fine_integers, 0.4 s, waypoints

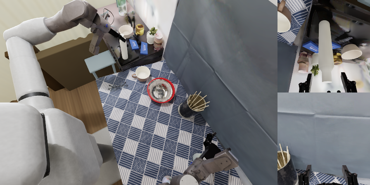R 569 -240 249, 95 14 -29, 14 -99 0, 70. L 427 490 272, 51 21 -83, -38 92 0, 66. Camera 245 -99 849, 19 35 -92, 89 -46 0
56881,-23964,24927,-24494,-1714,-18133,7020,42696,48982,27185,-4979,25102,1472,6580

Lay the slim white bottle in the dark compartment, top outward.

56881,-23964,24927,-24494,-1714,-18133,7020,44409,49682,23748,-4980,25189,1471,6632
